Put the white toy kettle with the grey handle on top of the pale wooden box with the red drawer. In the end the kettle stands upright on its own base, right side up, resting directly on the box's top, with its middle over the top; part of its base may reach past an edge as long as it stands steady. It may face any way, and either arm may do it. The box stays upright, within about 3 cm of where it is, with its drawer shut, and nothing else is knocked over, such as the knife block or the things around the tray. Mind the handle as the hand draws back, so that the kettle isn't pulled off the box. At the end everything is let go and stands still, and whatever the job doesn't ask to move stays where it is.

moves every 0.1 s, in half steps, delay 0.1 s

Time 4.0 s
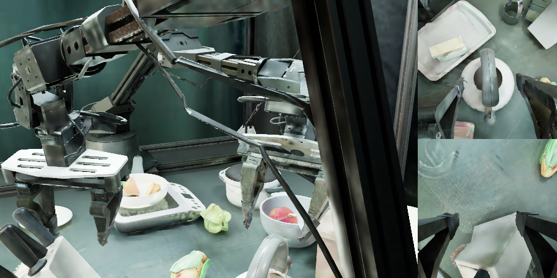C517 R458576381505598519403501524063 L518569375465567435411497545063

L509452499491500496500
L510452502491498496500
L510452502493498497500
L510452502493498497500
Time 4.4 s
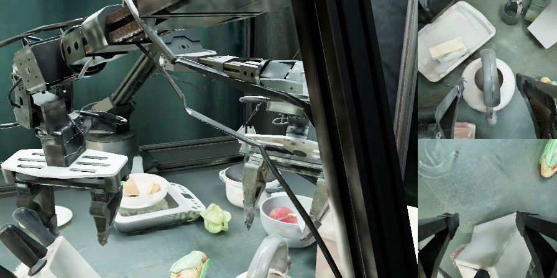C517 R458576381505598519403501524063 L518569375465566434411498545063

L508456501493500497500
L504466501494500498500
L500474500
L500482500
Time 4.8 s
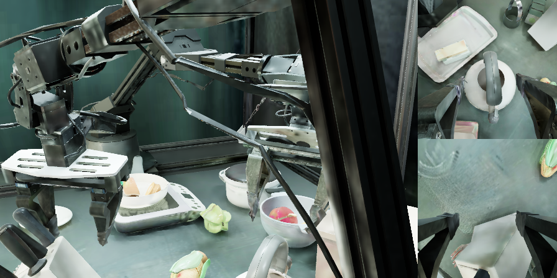C517 R458576381505598519403501524063 L519565375465565432411499545063

L498490499
L498496499
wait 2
L492518488500498500500
L487536480500496500500
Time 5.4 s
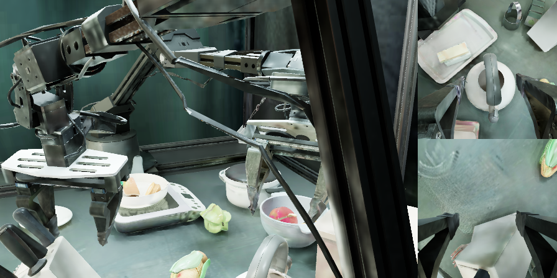C517 R458576381505598519403501524063 L520564375466565432410500544063

L483546478
L478540480
L478538480502500501500
L481542484
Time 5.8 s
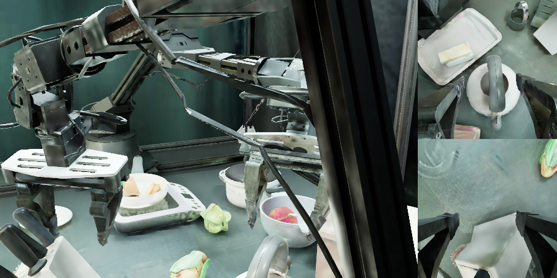C517 R458576381505598519403501524063 L519568372469564430409501542063

L482540486
L483540489
L483542489
L483546489
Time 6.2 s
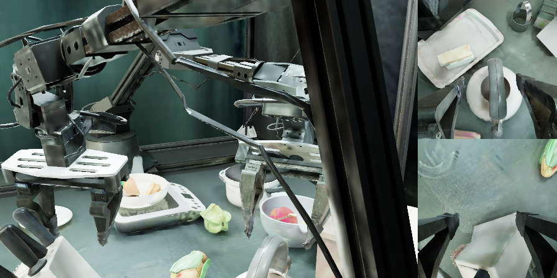C517 R458576381505598519403501524063 L518569370470564429409503541063

L482550491505502504500
L482550491505502504500
L483546493505502504500
L486542497505502504500
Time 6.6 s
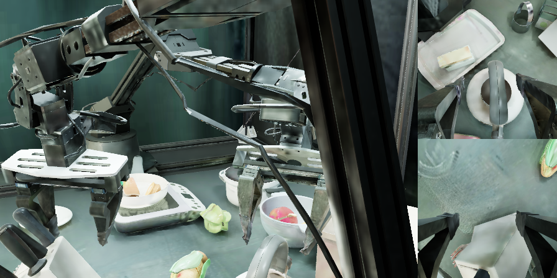C517 R458576381505598519403501524063 L517570369470564429409503541063

L488540497505502504500
L486538498505502504500
L486540498507502505500
L488530497505502504500
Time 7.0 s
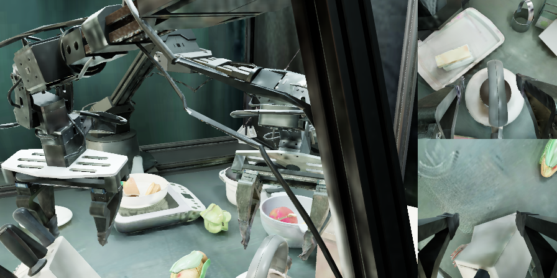C517 R458576381505598519403501524063 L516573369469564430409502541063

L494520500
L499508502
hold
hold
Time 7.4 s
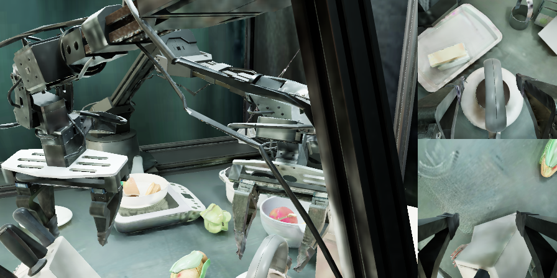C517 R458576381505598519403501524063 L515576368468565431409500542063

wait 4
L500500500500500500460
L502500501500500500460
L500500500500500500460
L500500500500500500470
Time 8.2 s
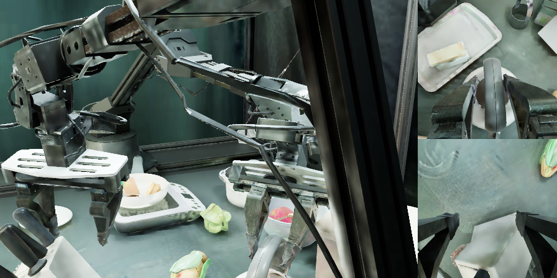C517 R458576381505598519403501524063 L515576369468565431409500542017

L500500500500500500483
L500500500500500500484
L500500500500500500484
L500500500500500500484
L500478500
L500456500
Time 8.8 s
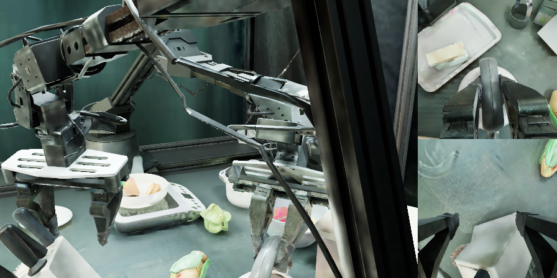C517 R458576381505598519403501524063 L515576369468565431409500542016

L503416499498486499490
L504382495497470497490
L504352495494462493490
L496346494494462493490
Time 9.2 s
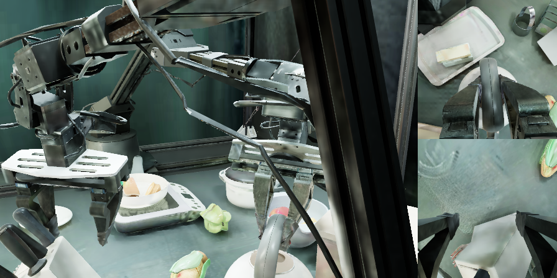C517 R458576381505598519403501524063 L517563369478566428404498527016

L494358498494464493490
L494370498496466494490
L497394501496472494490
L498408499494480493490
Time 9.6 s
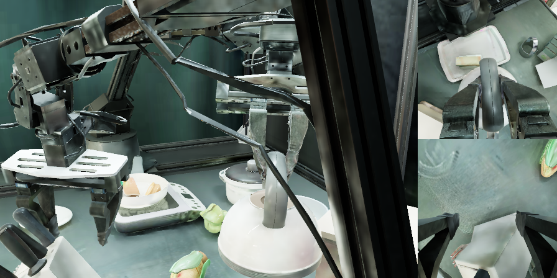C517 R458576381505598519403501524063 L517545368494567426400498506016

L498430499494490493490
L500448500494496493490
L498460499494500493490
L496462499494500493490
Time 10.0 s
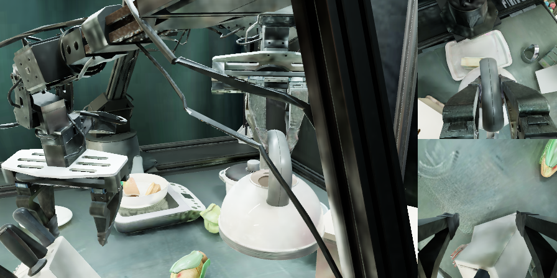C517 R458576381505598519403501524063 L518541368498567426400498501016

L496464499493500495490
L498468499495500496490
L498480499
L498490499
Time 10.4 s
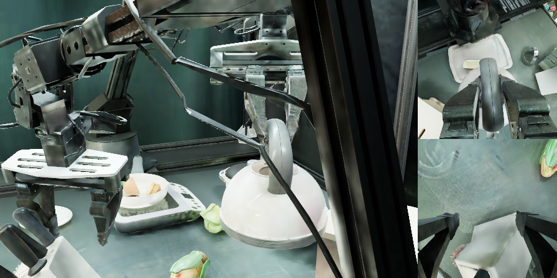C517 R458576381505598519403501524063 L517537368499565424400501501016

hold
hold
hold
hold
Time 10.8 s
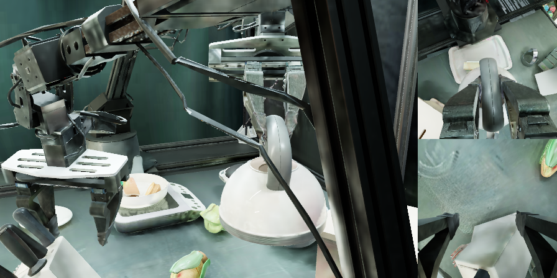C517 R458576381505598519403501524063 L517537367499565424400501502016

hold
L529498514500492500490
L556498527500484500490
L580496536498478499490
L571496533498482499490
L576498535499482497490
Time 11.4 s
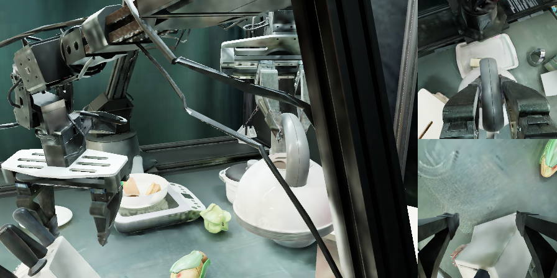C517 R458576381505598519403501524063 L525536371506565424400501493016

L576500535500480500490
L585506536500478500490
L570514530502482501490
L574526530504482501490
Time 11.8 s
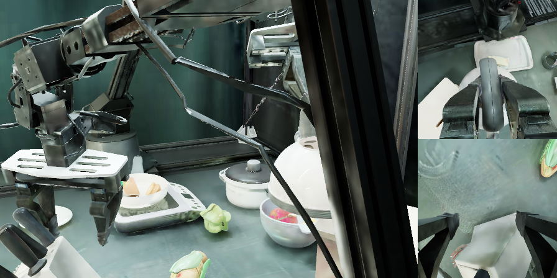C517 R458576381505598519403501524063 L536532376515564424402502483016

L578532531503482503490
L587534535503478503490
L573532532503482503490
L572538531504482501490
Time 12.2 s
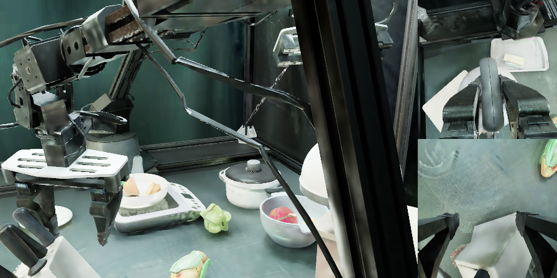C517 R458576381505598519403501524063 L547533381523563426404502472016

L572544529504482501490
L574546530503482503490
L570544530503482503490
L554550526503480503490
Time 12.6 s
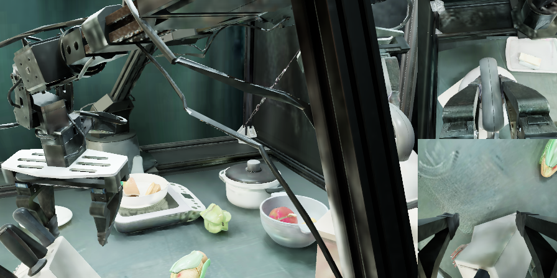C517 R458576381505598519403501524063 L557536385529564428407502464016

L538554518504480501490
L528558511503482503490
L518540509504484501490
L510520508502490501490
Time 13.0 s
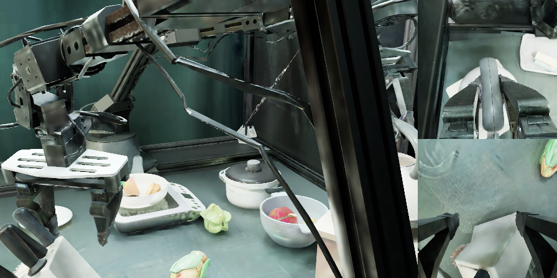C517 R458576381505598519403501524063 L563543387536565433412501453016

L502516505
L499520502
L501524503
L498526499
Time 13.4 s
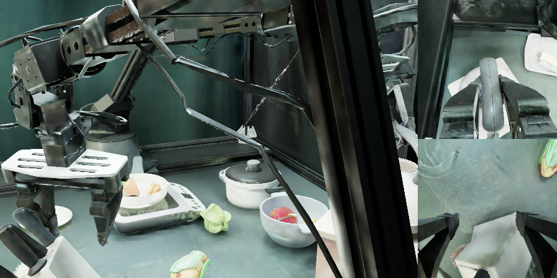C517 R458576381505598519403501524063 L563545388538565434413501451016

L497524501
L499518502
L499510502
L499508502
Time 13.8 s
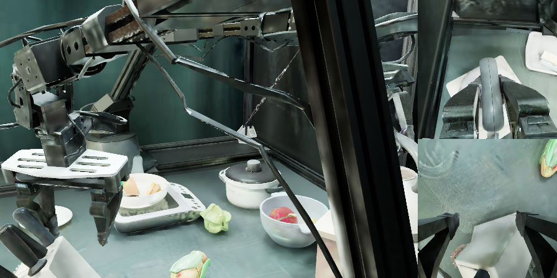C517 R458576381505598519403501524063 L563547388538565434413501451016

L499510502
L499510502
L499510502
L499506502
hold
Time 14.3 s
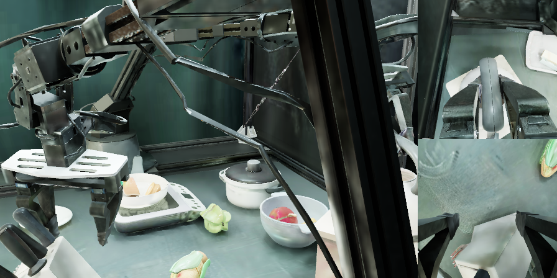C517 R458576381505598519403501524063 L563548388537565434413501452016

hold
hold
L498500499500500500540
L498500499500500500540
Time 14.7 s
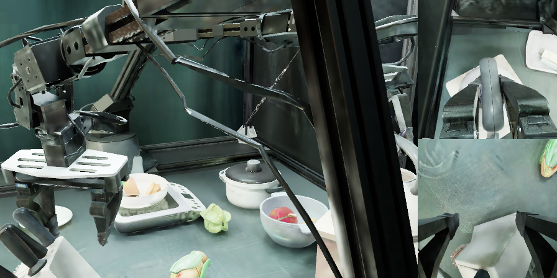C517 R458576381505598519403501524063 L563548388537565434413501452024

L500500500500500500539
L500502500502500501519
L500498500502500501505
L499494502
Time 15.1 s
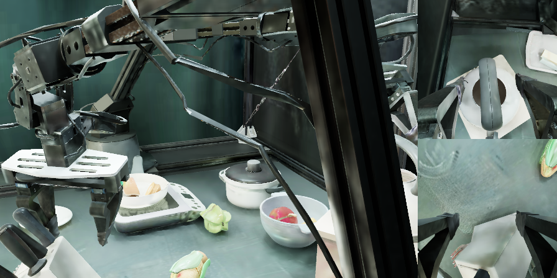C517 R458576381505598519403501524063 L563547388537565434412501452062

L499468504
L497446507
L496422516
L493408523
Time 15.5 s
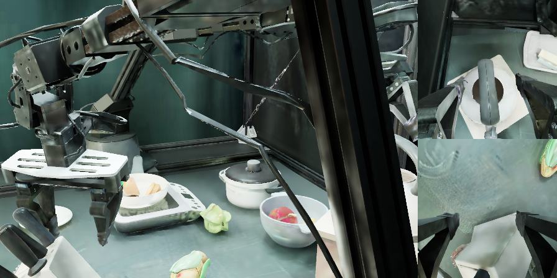C517 R458576381505598519403501524063 L561541389536566434412501452062

L493416523
L497432523
L503460519
L509480514
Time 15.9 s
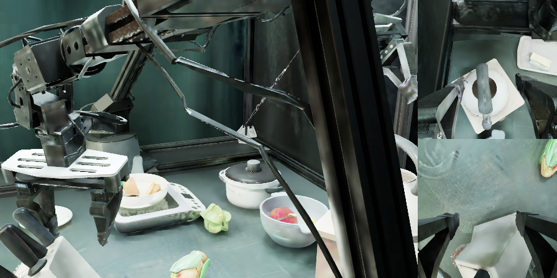C517 R458576381505598519403501524063 L559530391536566434412501453062

L512490513
L511492511
L511494511
L511494511
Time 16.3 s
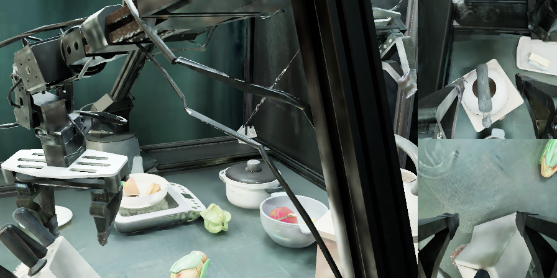C517 R458576381505598519403501524063 L559529391536566434412502453062

L510496508
L507498505
hold
hold
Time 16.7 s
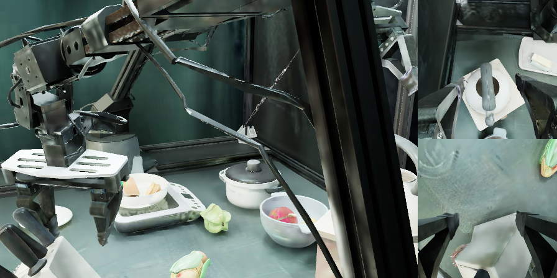C517 R458576381505598519403501524063 L560529392537565434412501452062

hold
hold
hold
hold
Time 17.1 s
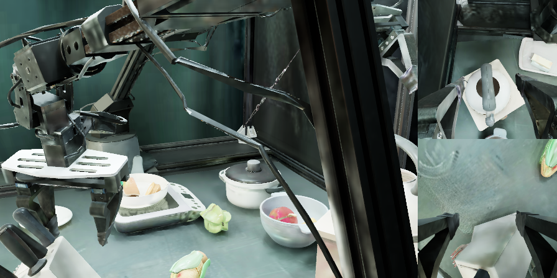C517 R458576381505598519403501524063 L560528392538565434412502452062

hold
hold
hold
hold
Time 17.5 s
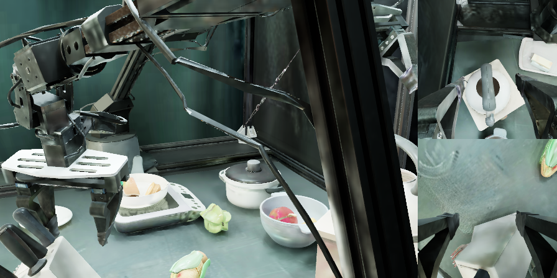C517 R458576381505598519403501524063 L560528392538565434412502452062

hold
hold
hold
hold
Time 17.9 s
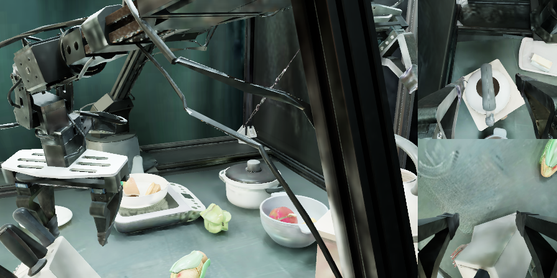C517 R458576381505598519403501524063 L560528392537565434412502452062

hold
hold
hold
hold
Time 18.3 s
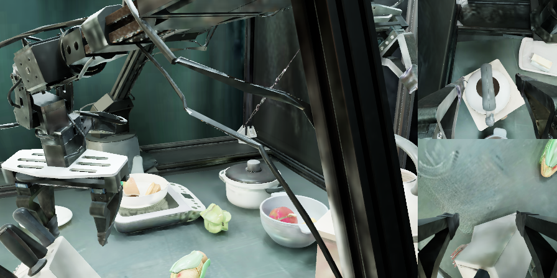C517 R458576381505598519403501524063 L560528392537565434412502452062

done
